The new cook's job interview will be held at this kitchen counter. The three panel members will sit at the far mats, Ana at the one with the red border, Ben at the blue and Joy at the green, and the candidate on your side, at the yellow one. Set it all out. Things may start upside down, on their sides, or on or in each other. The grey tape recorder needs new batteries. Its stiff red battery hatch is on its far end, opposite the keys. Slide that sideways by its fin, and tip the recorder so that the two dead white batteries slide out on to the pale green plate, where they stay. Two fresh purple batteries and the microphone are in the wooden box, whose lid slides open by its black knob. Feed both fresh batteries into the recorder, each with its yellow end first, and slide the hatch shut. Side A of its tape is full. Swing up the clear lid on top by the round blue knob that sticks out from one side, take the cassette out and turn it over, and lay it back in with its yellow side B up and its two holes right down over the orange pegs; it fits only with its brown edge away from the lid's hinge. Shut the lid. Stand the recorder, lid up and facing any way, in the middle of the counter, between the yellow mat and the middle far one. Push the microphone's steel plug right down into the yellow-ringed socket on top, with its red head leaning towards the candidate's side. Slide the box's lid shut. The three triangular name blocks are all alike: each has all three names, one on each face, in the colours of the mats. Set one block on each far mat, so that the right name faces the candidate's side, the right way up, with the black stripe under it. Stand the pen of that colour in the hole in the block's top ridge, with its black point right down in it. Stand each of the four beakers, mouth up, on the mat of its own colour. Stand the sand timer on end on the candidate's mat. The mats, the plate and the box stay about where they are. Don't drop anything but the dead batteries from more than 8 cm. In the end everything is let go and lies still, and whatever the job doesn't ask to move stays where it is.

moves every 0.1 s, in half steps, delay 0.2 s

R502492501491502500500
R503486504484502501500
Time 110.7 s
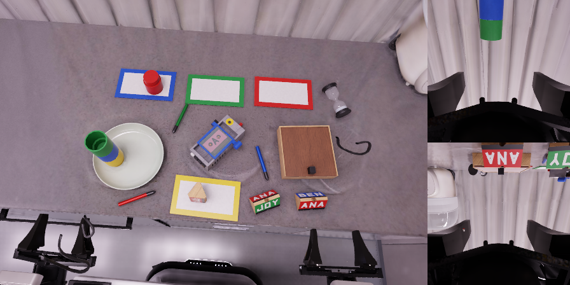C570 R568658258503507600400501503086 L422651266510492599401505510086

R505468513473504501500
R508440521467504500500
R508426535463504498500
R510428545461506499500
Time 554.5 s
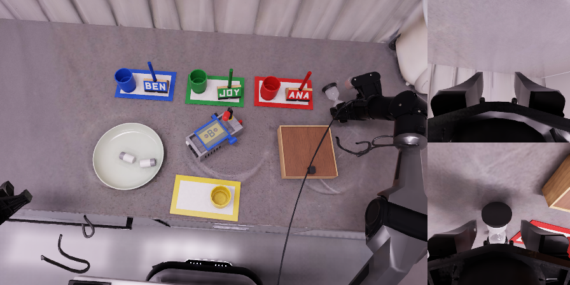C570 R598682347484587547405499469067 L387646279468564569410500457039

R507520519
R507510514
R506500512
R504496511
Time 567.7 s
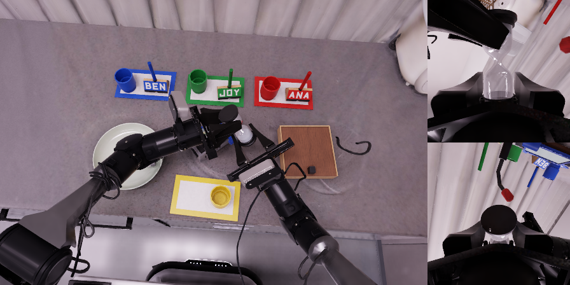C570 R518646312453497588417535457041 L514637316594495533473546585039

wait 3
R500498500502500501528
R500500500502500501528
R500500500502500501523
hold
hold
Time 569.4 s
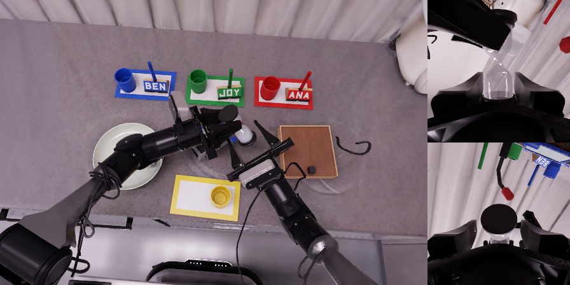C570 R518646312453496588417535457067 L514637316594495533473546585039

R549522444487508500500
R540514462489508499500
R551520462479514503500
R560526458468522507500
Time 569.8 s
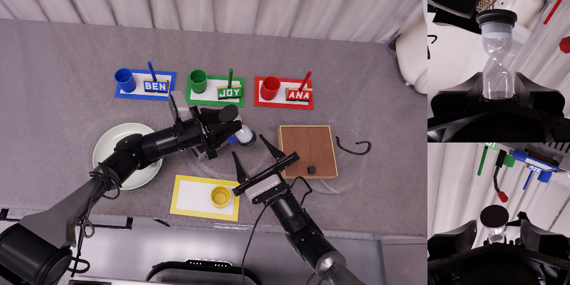C570 R522649304453500588417534456067 L514637316594495533473546585039

R552524465472520507500
R560522467472522509500 L490512489506502507490
R566516463471522510500 L482526478509504513490
R561516465472520509500 L482528474510504516490
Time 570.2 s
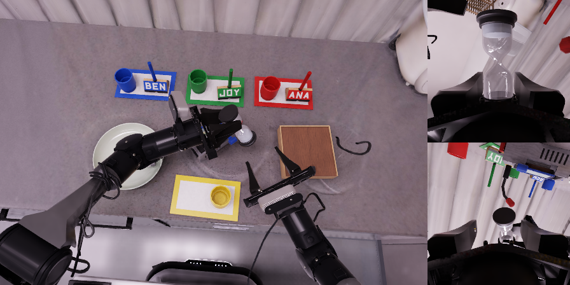C570 R530650298462509592412528461067 L514637316594495533473546585039

R566518467471522510500 L467532462517506521490
R573518468471524510500 L454534452519506525490
R572518470473524510500 L452536453519506525490
R572518470473526510500 L448538451521506526490
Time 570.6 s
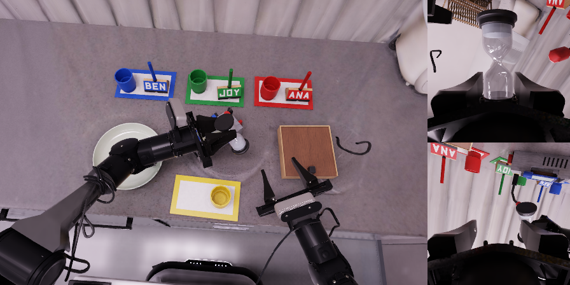C570 R539649292471517594407519468067 L511642312595503531471539587039

R572518470473526510500 L445542447520506527490
R574518471472526507500 L440546445520506527490
R572514474475526506500 L441550443520506527490
R569508475476526504500 L442554444518506526490
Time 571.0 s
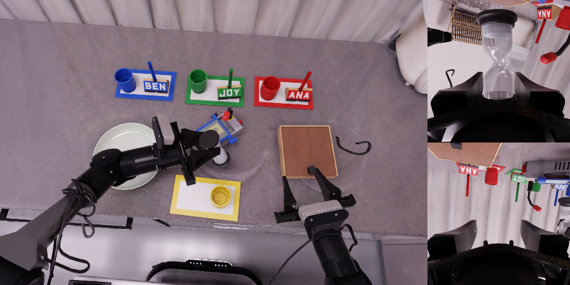C570 R551649286483526595402509480067 L502647304595513529469525592039

R569506475478526505500 L444556445518506528490
R572506474477530507500 L450562443514506527490
R575506472476532509500 L456570439513506524490
R565508475477528507500 L466566451508504520490
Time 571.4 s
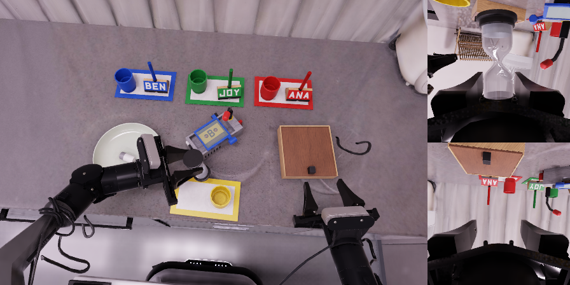C570 R562648281496534594400505494067 L492653295593523528469510595039

R568508473475530506500 L477564460506504516490
R574510469472534507500 L487560467505504513490
R560510475477528507500 L491552478501504512490
R564512473476528509500 L494552488498502508490
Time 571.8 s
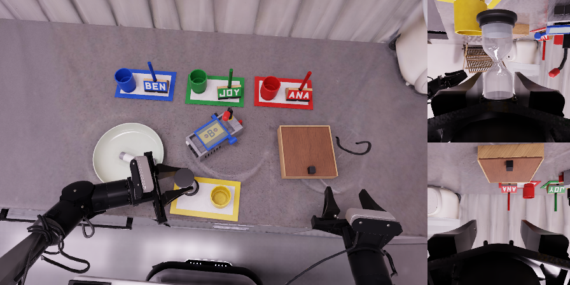C570 R573646277510542590401501511067 L487660286592529526472501596039

R572510470473530510500 L495554497496498505490
R558512476477524507500 L496552498494498504490
R556512476476524509500 L498552499491498505490
R558514476478526509500 L498548499489498504490
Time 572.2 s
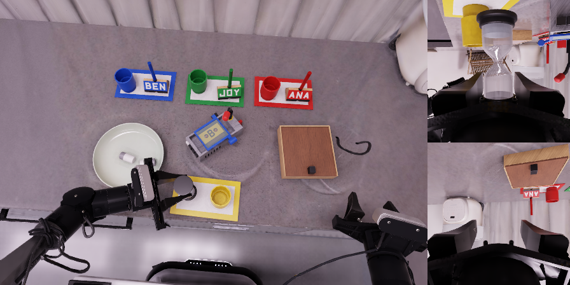C570 R585645272524549584404500528067 L486664284591531526474496597039

R562514476477526511500 L498546499489498504490
R555520482477522511500 L496542498489500504490
R544524486478518509500 L497540496490500502490
R534524489481514511500 L497536496490500502490
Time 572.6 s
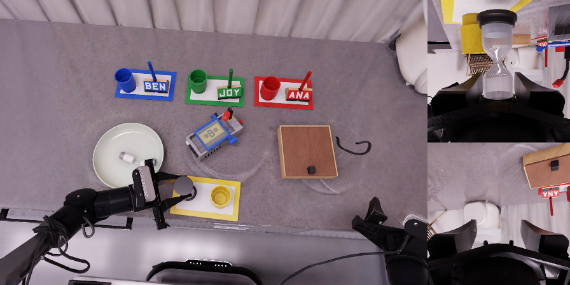C570 R593642267535554577409500541067 L486667284591532526473497596039

R528524491483512512500 L500534496490500502490
R528524493484510510500 L500532496490500502490
R520526496485506508500 L500530496490500502490
R517526497485506508500 L499532493492500503490
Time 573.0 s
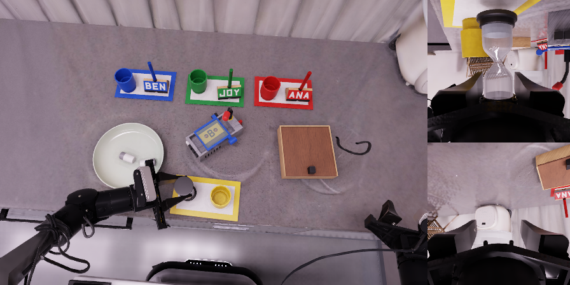C570 R599642265540557572412500548067 L486668284591532526473497596039

R517524497487506509500 L499534493490500502490
R520524496487508509500 L498536495490500502490
R520524496487508509500 L498536495490500502490
R514524498487504509500 L498534495490502502490
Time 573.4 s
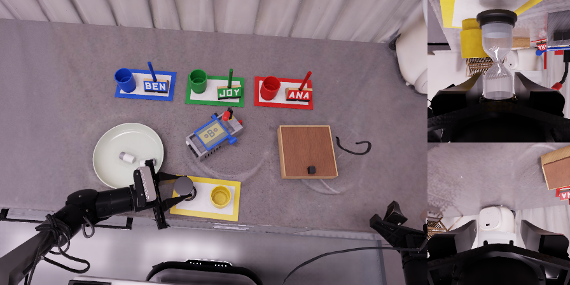C570 R601641265542558570414500551067 L486669285591532527473497596039

R512526499489504510500 L499532493490502502490
R507526499489502510500 L499528493490502502490
R504526502489500510500 L500526491493502501490
R503526504489500510500 L500526491493502501490
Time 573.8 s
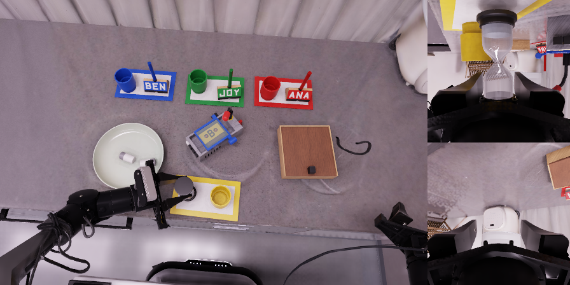C570 R603641264544558568415501553067 L486670285591533527473498596039

R501526503489500510500 L500526491493502501490
R502520501490500506500 L501522494493502501490
R500512500494500504500 L500512496
R500506500 L501504498
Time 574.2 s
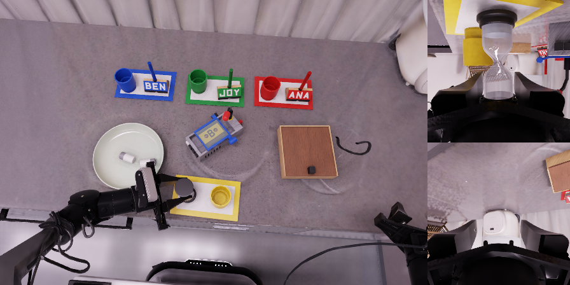C570 R603643264542562567415500553067 L486672284591534525473499596039

hold
hold
hold
L501502498498500499528
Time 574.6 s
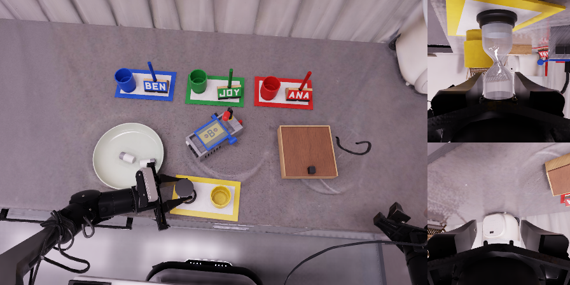C570 R603644264541564566415500553067 L486673284591534525474500596039

L501502498500500500528
L500502500499500502524
L500500500500500500505
hold
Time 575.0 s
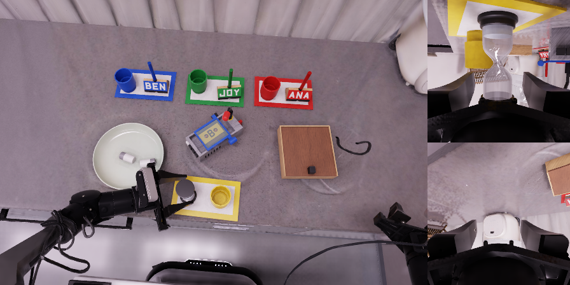C570 R603644264541564565415500553067 L486673284591534525474501596063

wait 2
L494492495
L489486490497502501500
L478482481497504501500
L466480473497506501500
L456478472500506500500
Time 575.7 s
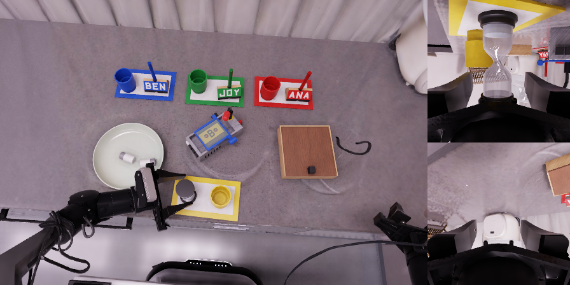C570 R603644264541564565415500553067 L485672283591534524473502596066

L450478474
L445482490502498501500
L441484503501490503500
L447492510501476503500
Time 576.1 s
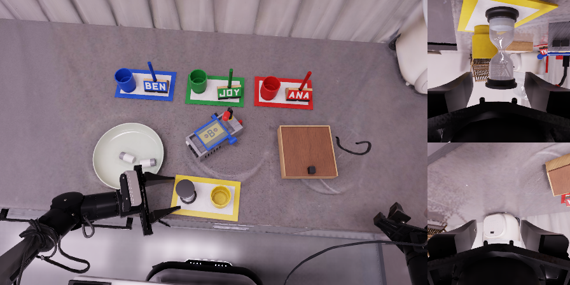C570 R603644264541564565415500553067 L478668280591534523475502597066

L457498511500466500500
L459504512500456500500
L454504518500448500500
L446504521502444501500
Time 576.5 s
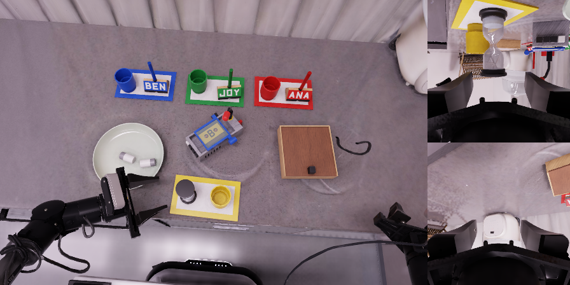C570 R603644264541564565415500553067 L470666280588533533464501593066

L441506521502442501500
L437508521501442503500
L435510520499442502500
L431510516496444503500
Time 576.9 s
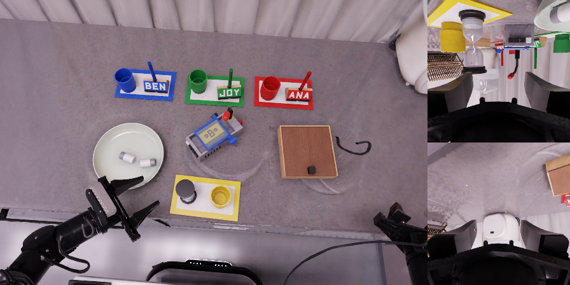C570 R603644264541564565415500553067 L462665282575532558439499579066

L426510511494444504500
L422510505491446505500
L422510501488450506500
L419504497484452506500
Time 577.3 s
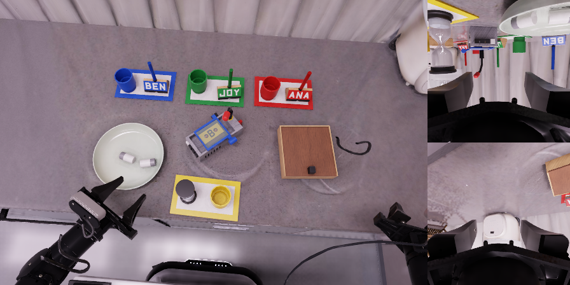C570 R603644264541564565415500553067 L451665284553531579417499556066

L418498496483456508500
L415488497483458508500
L415476502487460509500
L437478503489470508500
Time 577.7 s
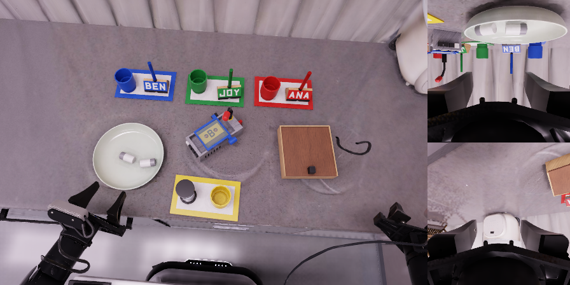C570 R603644264541564565415500553067 L438665283529538588405502531066

L435478502489470508500
L427474501489466510500
L439478502491474509500
L436476500487472509500
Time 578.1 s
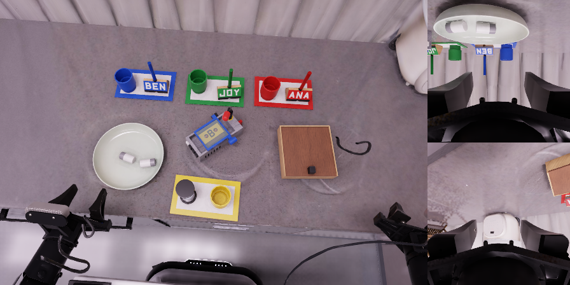C570 R603644264541564565415500553067 L427662282512543590401502512066

L428470499484470510500
L416466496480466510500
L411464496478466509500
L436476499481480511500
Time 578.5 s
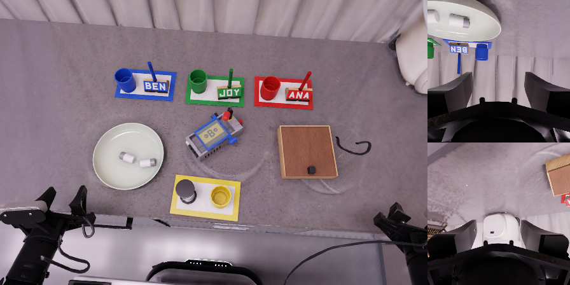C570 R603644264541564565415500553067 L416657281496548588400504493066

L436478499480480508500
L429478500479480508500
L428478501481478507500
L435482502484482506500
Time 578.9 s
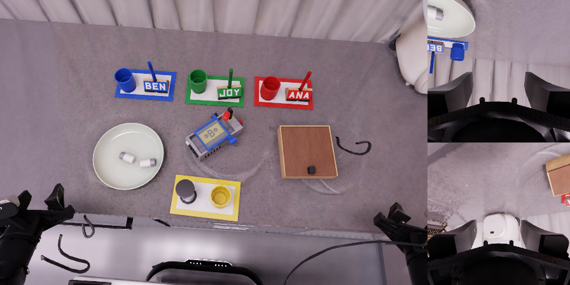C570 R603644264541564565415500553067 L406651280484555582403504478066

L442488501484484506500
L446490501484486506500
L453492502487488505500
L461494504488492506500
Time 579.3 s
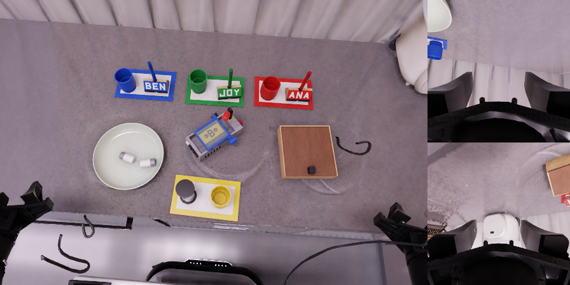C570 R603644264541564565415500553067 L397648279475560576406504466066

L465496503490494506500
L468498502490494506500
L470500503491494505500
L470500503491494505500
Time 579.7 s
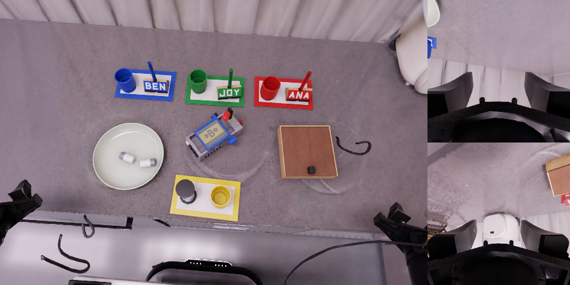C570 R603644264541564565415500553067 L392646279472562574408504461066

L470498503491494505500
L472500502491496505500
L479502503490498506500
L485504504490500506500
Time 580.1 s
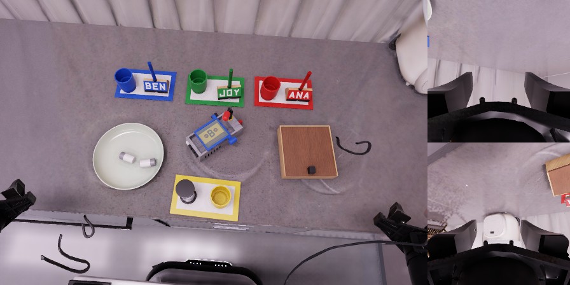C570 R603644264541564565415500553067 L390645279470562572409505458066

L485502504493500506500
L488502503493500506500
L488502503492500507500
L488502501493500506500
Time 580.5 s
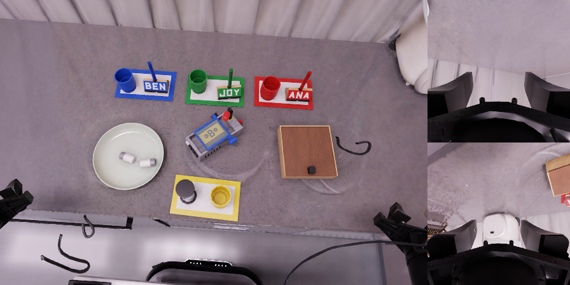C570 R603644264541564565415500553067 L389645279469563571410505457066

L491502500496500505500
L496502500
hold
hold
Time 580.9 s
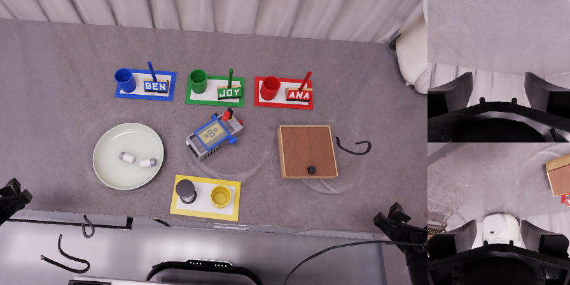C570 R603644264541564565415500553067 L387646279468564570410501457066

hold
hold
hold
hold
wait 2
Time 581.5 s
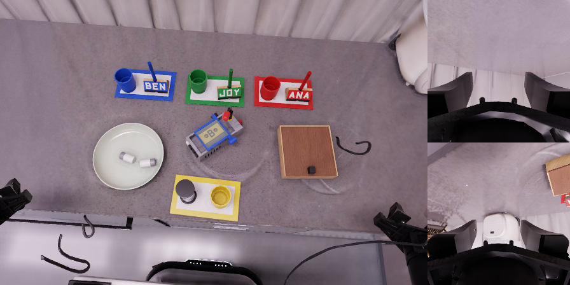C570 R603644264541564565415500553067 L387646279468564570409501457066

hold
hold
hold
hold
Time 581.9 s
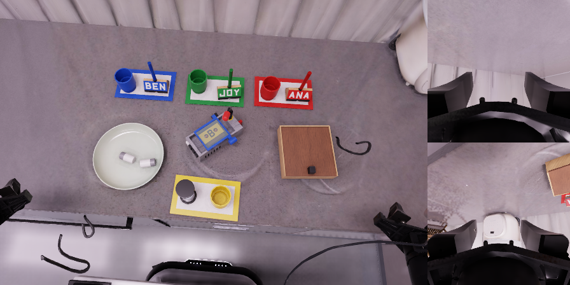C570 R603644264541564565415500553067 L387646279468564570409501457066

done
